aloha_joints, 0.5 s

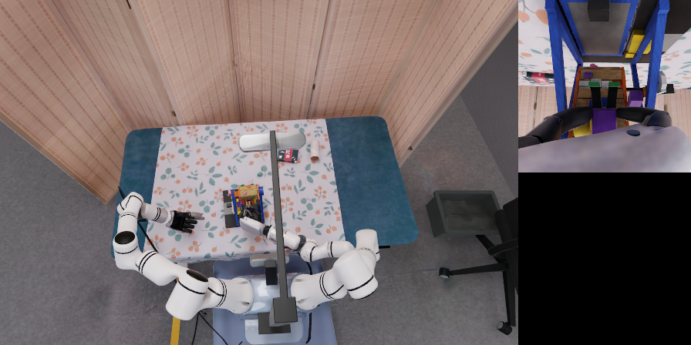R joints 30 -115 26 -88 -106 27 241, 353 67 125, 85 4 -52, -5 100 -1, 25, tips -8 97 119, -21 118 148, -26 82 95, -39 82 75, -56 86 66. L joints -37 -75 -42 -41 -139 72 136, 339 275 124, 30 -95 3, 12 1 -99, 54, tips 19 87 124, 37 138 142, 39 81 90, 54 82 79, 65 87 60. Camera -110 31 1359, 46 -1 -89, -7 -100 -2
[-0.646, -1.312, -0.726, -0.713, -2.418, 1.257, 2.382, 0.53, 0.019, 0.087, 0.124, 0.037, 0.138, 0.142, 0.039, 0.081, 0.090, 0.054, 0.082, 0.079, 0.065, 0.087, 0.060, 0.526, -2.008, 0.447, -1.535, -1.843, 0.477, 4.199, 0.25, -0.008, 0.097, 0.119, -0.021, 0.118, 0.148, -0.026, 0.082, 0.095, -0.039, 0.082, 0.075, -0.056, 0.086, 0.066]

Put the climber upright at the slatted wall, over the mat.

[-0.646, -1.312, -0.726, -0.713, -2.418, 1.257, 2.382, 0.59, 0.019, 0.088, 0.124, 0.037, 0.138, 0.142, 0.039, 0.081, 0.090, 0.054, 0.082, 0.079, 0.065, 0.087, 0.060, 0.585, -1.995, 0.441, -1.511, -1.791, 0.508, 4.211, 0.00, -0.008, 0.097, 0.120, -0.021, 0.118, 0.148, -0.026, 0.082, 0.095, -0.039, 0.082, 0.075, -0.056, 0.086, 0.066]
